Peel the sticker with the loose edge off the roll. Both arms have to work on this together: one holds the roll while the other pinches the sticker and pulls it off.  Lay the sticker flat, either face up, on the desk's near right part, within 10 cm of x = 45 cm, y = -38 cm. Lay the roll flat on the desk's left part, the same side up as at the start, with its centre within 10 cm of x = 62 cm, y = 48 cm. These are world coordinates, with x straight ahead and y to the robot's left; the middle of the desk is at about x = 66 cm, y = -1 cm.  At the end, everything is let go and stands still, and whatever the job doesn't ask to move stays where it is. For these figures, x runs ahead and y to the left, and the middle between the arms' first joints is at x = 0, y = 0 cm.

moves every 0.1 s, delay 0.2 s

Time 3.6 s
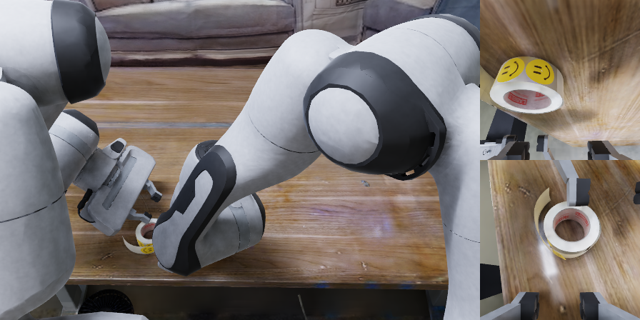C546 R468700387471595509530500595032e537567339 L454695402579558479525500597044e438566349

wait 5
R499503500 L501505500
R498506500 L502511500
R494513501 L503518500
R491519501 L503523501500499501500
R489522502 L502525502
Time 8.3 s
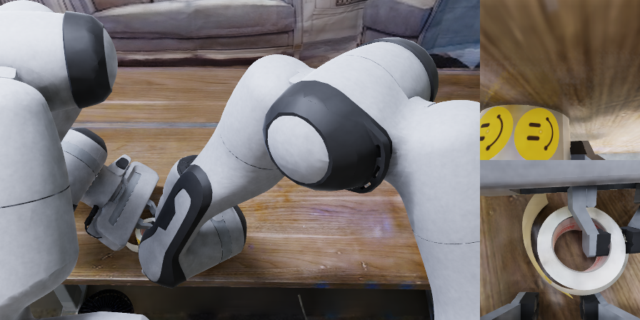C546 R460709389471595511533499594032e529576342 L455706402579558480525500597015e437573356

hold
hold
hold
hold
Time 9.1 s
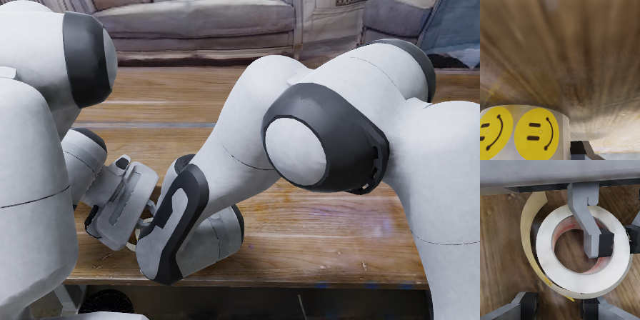C546 R460710388471595510534500594032e528577342 L455706402579558480524500597015e437573355

R500500500501500500495
R500500500500500501495
R500499500500500501495
R500499500500500501495
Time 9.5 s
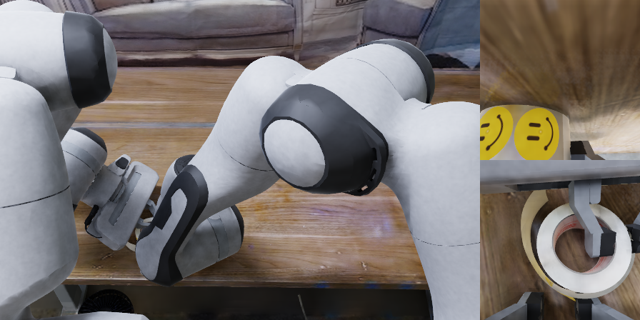C546 R460710388472595510534500594022e528577342 L455706402579558480524500597015e437573355

R500499500500500501495
R500499500500500501495
R500499500500500501495
R499499499500499501496
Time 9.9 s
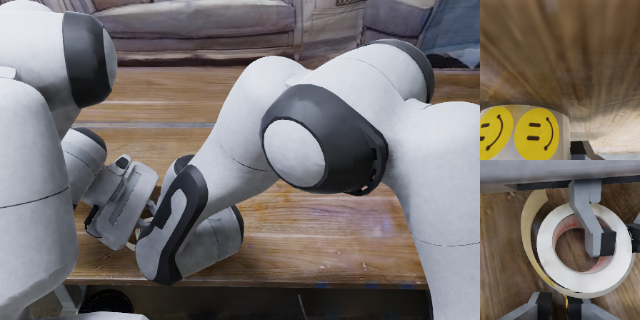C546 R460710389472595510534500594004e528577342 L455706402579558480524500597015e437572355

R499500499500499501495
hold
hold
hold
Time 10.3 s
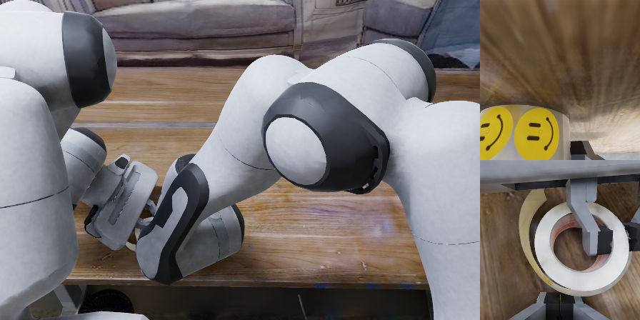C546 R460710389471595510534501594001e528577342 L455706402579559480524500597015e437572355

hold
hold
hold
hold
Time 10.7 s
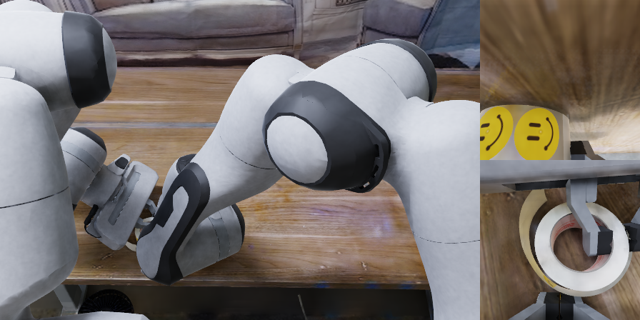C546 R460710389471595510534501594001e529577343 L455706402579559480524500597015e437572355

R502500498
R504499497
R506499496
R508499495
R509498495
R511498494
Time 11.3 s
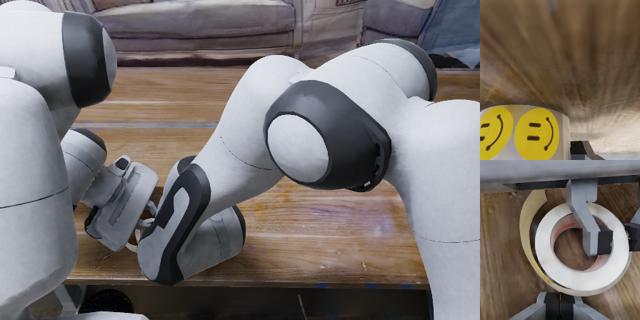C546 R460710388470595510534500594001e529577343 L455706401579558480524500597015e437572355

R513497494500499498500 L499500502
R515495493 L498500502
R521490494 L498500502
R526485495 L498500502
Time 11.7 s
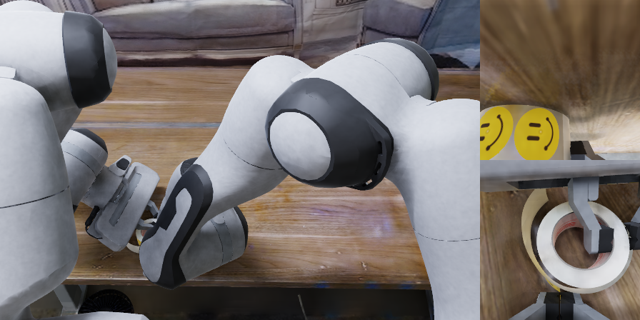C546 R461710387470595511533500594001e530576343 L455706401579558480525500597015e437572355

R527482498 L498500501
R525481500 L498501501
R519484499 L498501500
R514488498 L498502500
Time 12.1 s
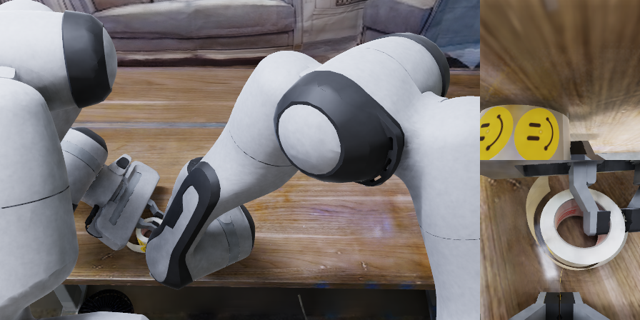C546 R465708387470595510533500594001e532574343 L455706401579558480525500597015e437572355

R510492496 L498502500
R509494496
R508494497
R509494498
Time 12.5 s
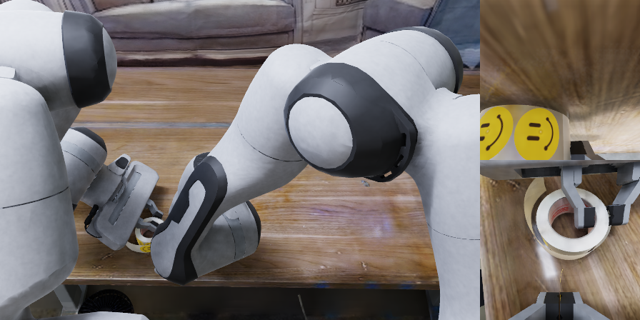C546 R467707387470595511533500594001e534572342 L455706401579559480524500597015e437572355

R508494499
R506495499
R504497500
R502499500
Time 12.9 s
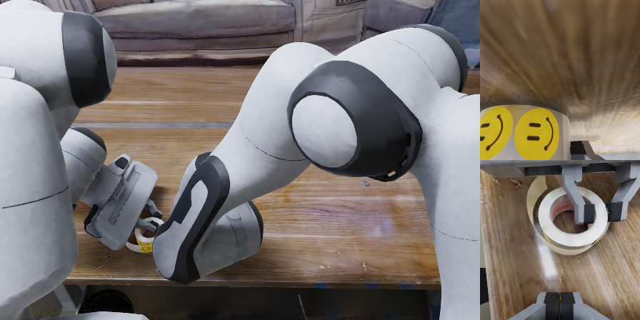C546 R468705387471595511533499594001e535571342 L455706401579559480524500597015e437572355

hold
R500502501
R500502501
R499502501
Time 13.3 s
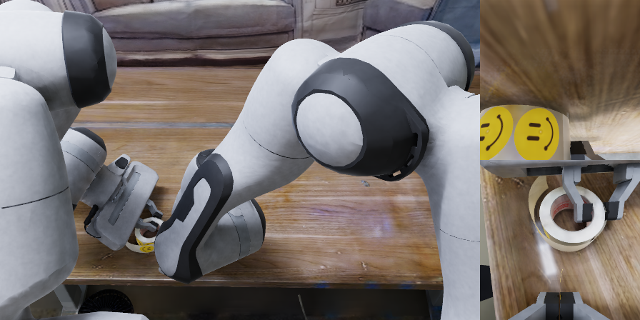C546 R469705386471595510532500595001e535570341 L455706401579559480524500597015e437572355

R498502500
R498502500
R498502500
R498502500
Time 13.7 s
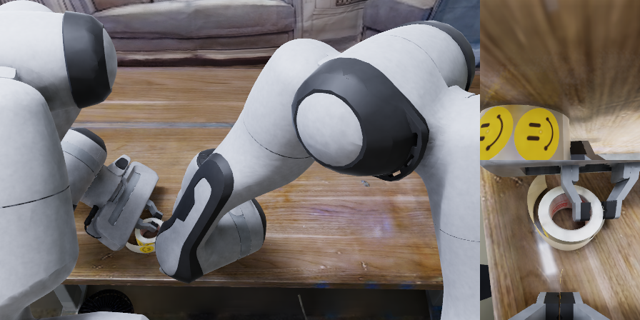C546 R469705387472595510532500595001e535570341 L455706402579558480524500597015e437573355

R498502500
R502498501 L500496501
R506494501 L498493502
R519484503 L495484504
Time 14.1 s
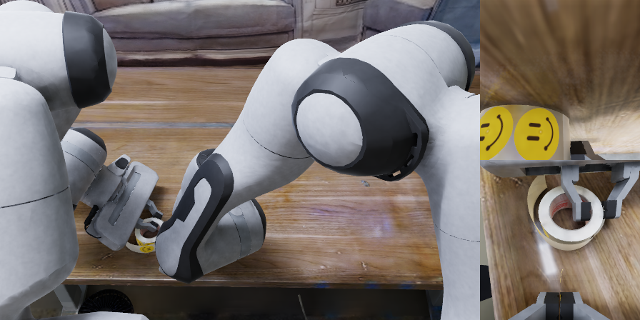C546 R469705387472595510533500594001e536570341 L455706402579559480524500597015e437573355

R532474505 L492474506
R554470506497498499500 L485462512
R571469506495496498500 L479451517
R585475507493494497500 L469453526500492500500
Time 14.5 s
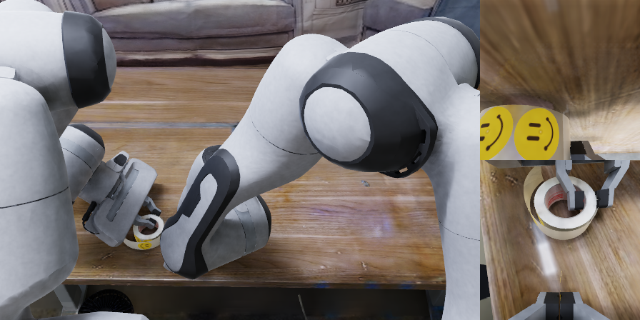C546 R475702388472595510535501594001e541567341 L453703404578559479525501597015e436571354

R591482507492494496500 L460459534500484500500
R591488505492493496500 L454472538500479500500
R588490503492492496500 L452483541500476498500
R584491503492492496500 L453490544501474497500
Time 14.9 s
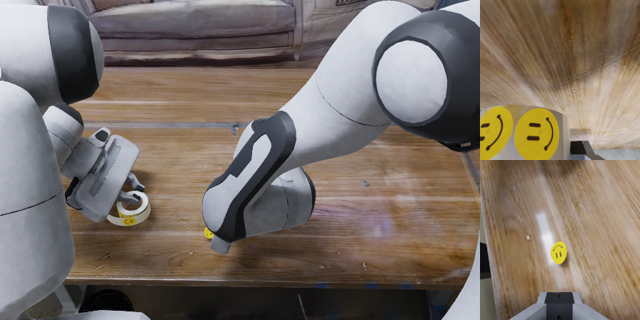C546 R501697393476597500533508594000e557561341 L441692413579560488515501599015e434569351

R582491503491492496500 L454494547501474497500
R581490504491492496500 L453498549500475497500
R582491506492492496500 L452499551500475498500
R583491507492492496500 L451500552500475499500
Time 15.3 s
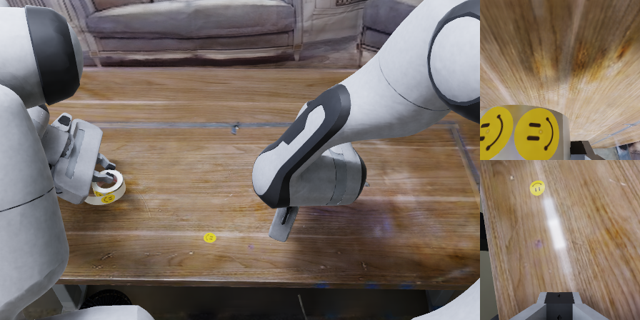C546 R527696396481598489529517594000e569557338 L426689425580560508489500599015e428570351

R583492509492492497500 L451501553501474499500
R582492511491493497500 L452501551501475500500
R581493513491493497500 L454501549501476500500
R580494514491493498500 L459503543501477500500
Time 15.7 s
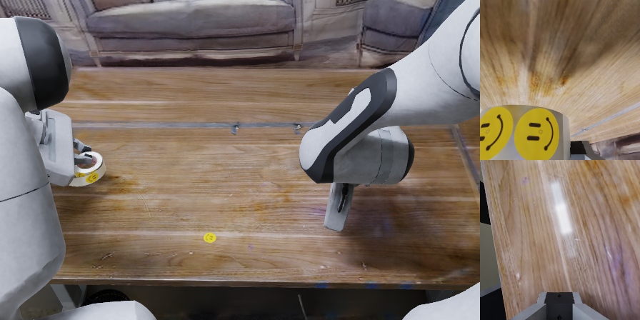C546 R553695398488597478525524594000e576556336 L411688438576559527466501594015e423575354

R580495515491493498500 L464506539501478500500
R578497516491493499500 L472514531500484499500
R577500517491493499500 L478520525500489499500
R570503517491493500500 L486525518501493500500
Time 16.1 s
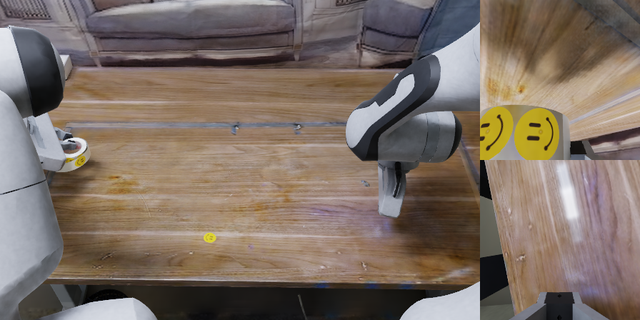C546 R579692400495595469524531592000e582556336 L400689448569559541448501586015e420580357

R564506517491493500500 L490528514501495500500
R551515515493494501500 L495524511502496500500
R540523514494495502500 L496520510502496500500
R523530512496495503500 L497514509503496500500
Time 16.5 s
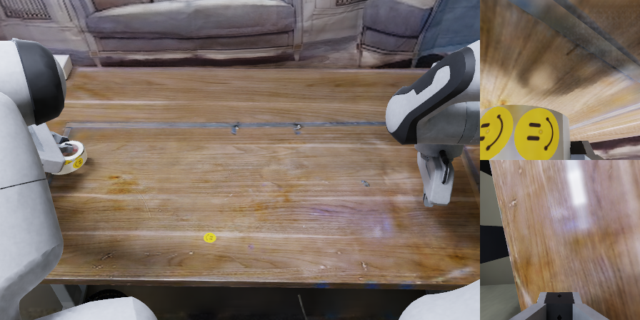C546 R601691403500592461522538590000e587560340 L397697451568560542446503584015e418586359

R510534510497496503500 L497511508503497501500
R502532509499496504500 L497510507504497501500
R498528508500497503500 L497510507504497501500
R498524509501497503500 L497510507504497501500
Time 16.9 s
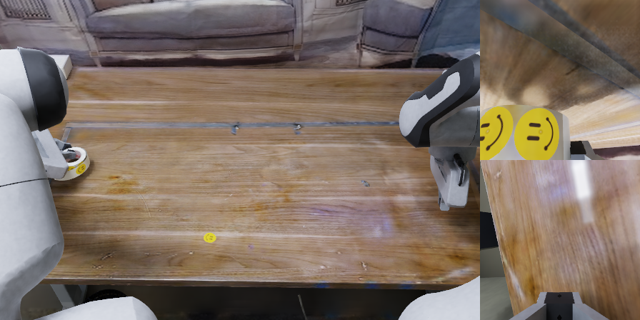C546 R607699404501590457521542588000e591565345 L397701451568560542445504583015e418589361

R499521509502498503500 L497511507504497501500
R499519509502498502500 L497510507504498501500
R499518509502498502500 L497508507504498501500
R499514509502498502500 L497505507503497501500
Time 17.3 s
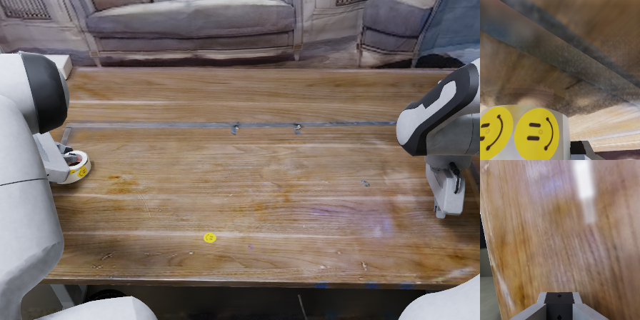C546 R607704404501590456520543588000e593568348 L397704451568560543445503583015e417591362

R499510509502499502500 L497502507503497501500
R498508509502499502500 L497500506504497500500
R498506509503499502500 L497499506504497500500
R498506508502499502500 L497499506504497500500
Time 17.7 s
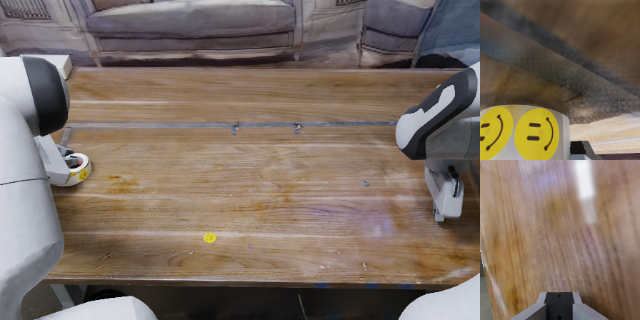C546 R607706404501590456519543588000e593570350 L397706451568560542445503583015e417593362

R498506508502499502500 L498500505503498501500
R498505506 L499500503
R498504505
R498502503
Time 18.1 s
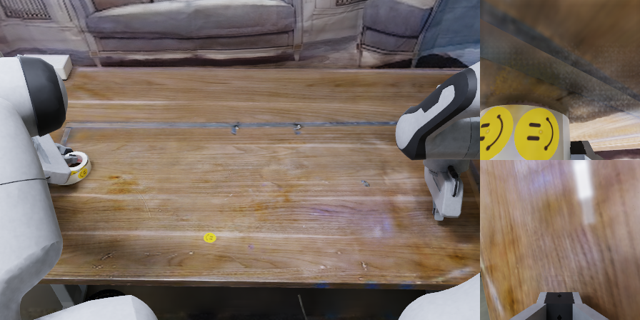C546 R607707405501590457519542589000e593570350 L396706453567559546443501582015e416593362

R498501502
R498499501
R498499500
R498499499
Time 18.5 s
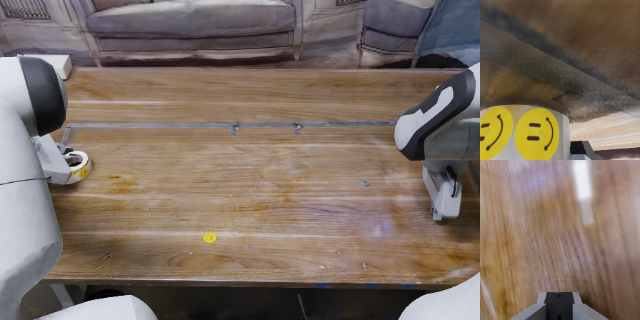C546 R607708406501590457518542589000e594571351 L396706453566559546443500582015e416593362

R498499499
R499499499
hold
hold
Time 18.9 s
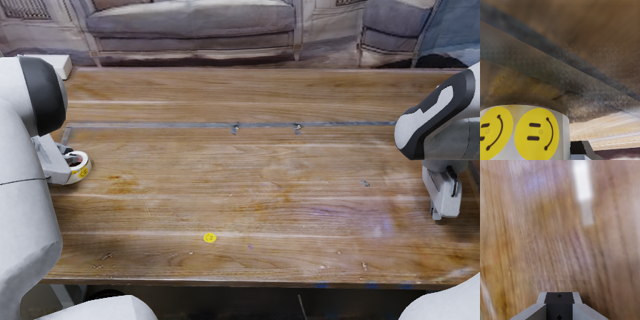C546 R607708406500590457518542589000e594571351 L396706453566559546443500582015e416593362

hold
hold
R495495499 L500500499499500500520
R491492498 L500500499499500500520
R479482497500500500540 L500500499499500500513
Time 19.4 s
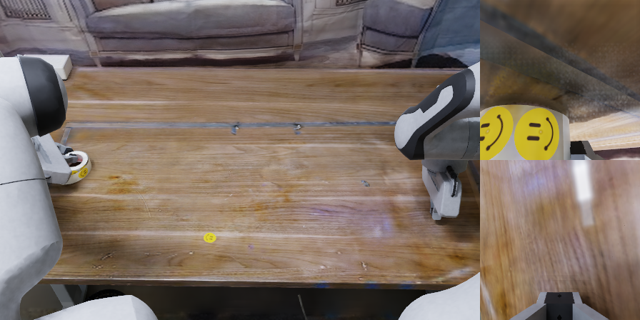C546 R606708407500590457518542589000e593571351 L396706453566559546443500582021e416593362

R469472495500500499540
R450464492501500499533
R436460488502500498512
R424468485504501497500 L500494499
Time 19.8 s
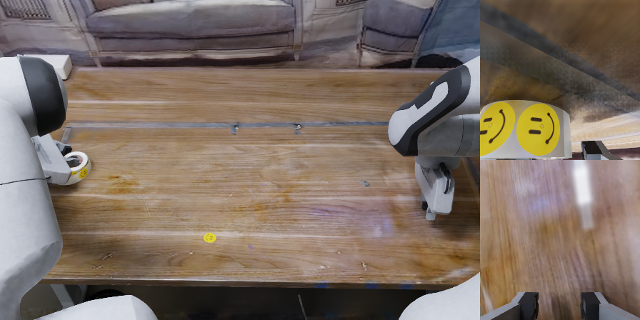C546 R599704408498591459516541590043e591568349 L396706453566559546443500582034e416593362

R419478482506502496500 L500488499
R418489482508502496500 L499476499
R419496482509502497500 L498464498
R421499483510503497500 L492453492
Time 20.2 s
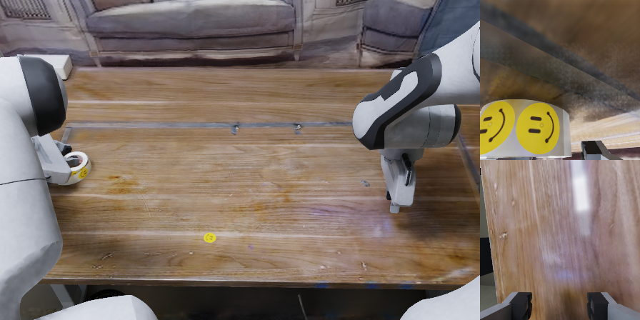C546 R574698406499593463515536592043e582563345 L396705453566559547443500582034e416591362

R423500484510503497500 L488447485
R423500486511503497500 L486449479
R423499487511503498500 L488453477
R422499488511503498500 L493465479499501497500
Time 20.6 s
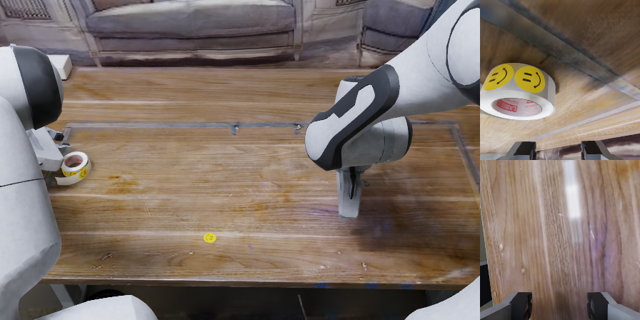C546 R548699403499596473515527595043e573561343 L392693454565560547442498581034e417586359

R422500489510503498500 L497475482498502497500
R422501490510502498500 L502485485498502498500
R422503491511502497500 L505491488498502498500
R425506493510502498500 L506493490498502498500
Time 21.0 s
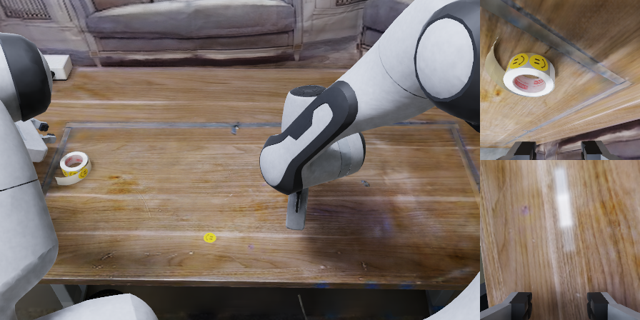C546 R522698399498598483516517597043e564561343 L388685451565559548442498581034e417581355

R427508497510502498500 L506494491498502498500
R437509501509502498500 L506493491498502498500
R445510504508502498500 L506493492498502498500
R456510505507502498500 L504493493
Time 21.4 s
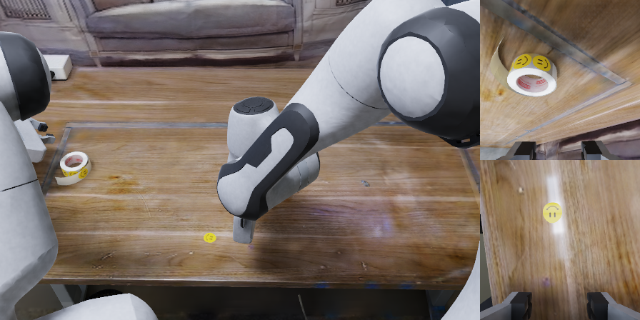C546 R498698395499600492516508598043e554562342 L388685450565559547442499581034e417580355

R464509506506502498500 L502495495
R476508507505502498500 L501497496
R484507507504502498500
R492506507503502499500
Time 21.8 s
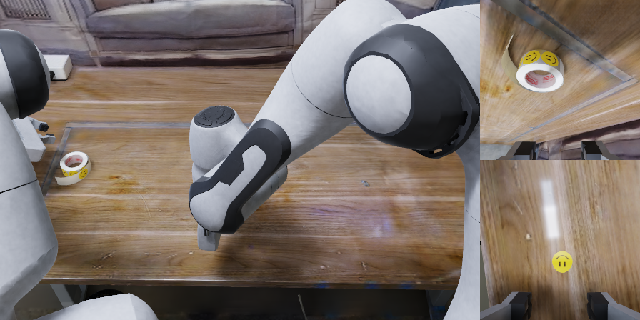C546 R486699394499600497516503599043e548565343 L389683448567559546443501582034e417579354

R497506507503502499500 L501502501
R500505506502501499500 L500502502
R500505505502501498500 L500501502
R500504504 L499501502
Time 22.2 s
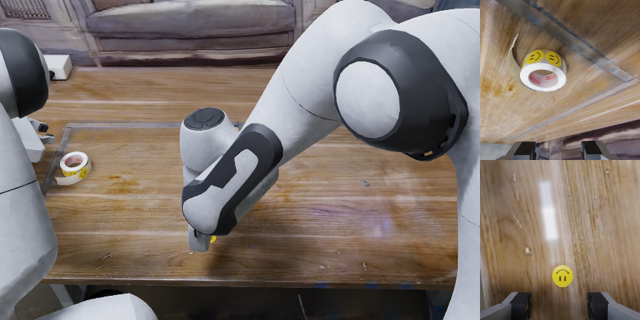C546 R484700395499600498517502599043e546566343 L390683448567559546443501582034e417578354

R500504504 L499501502
R500504503 L499501502
R500503502 L499501502
R499502501 L499501502
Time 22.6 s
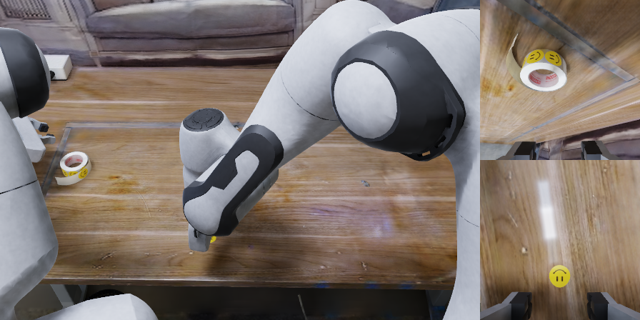C546 R484700395500600499517501599043e545567344 L390683448567559546443501582034e417578354

L499501502
L499501502
L499501502
L499501502
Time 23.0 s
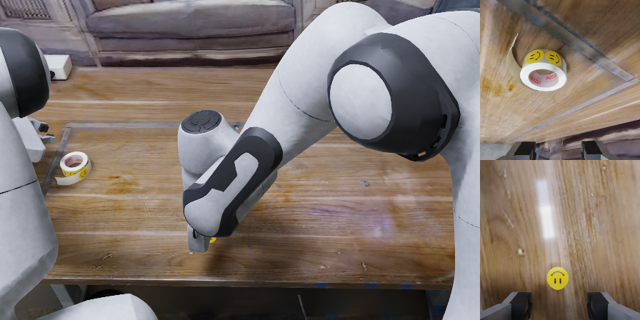C546 R483701396501600500518500598043e545567344 L390683448567559546443501582034e417578354

L499501502
L499502501
L499502501
L499502501
R500505499 L499502501
R500511499
R499517499
R497520499
R496519500
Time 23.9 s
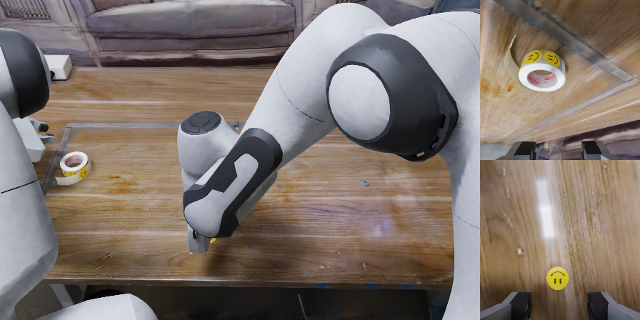C546 R484703396501600500517500598043e544568345 L389683448567559546443501582034e417579354

R496517501
R497514502
R497512502
R497509502
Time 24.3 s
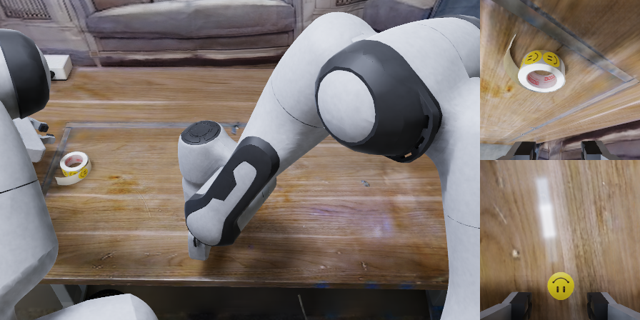C546 R483708395501600499517501598043e542571347 L389683448567559546443501582034e417579354

R497509502
R497509502
R498508502
R498506501
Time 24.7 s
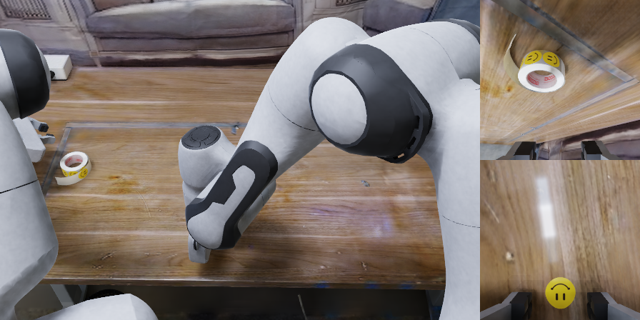C546 R483710395501600499517501598043e541572348 L389683448567559546443501582034e417579354

R498504501
R498502501
R498501502
R498501502
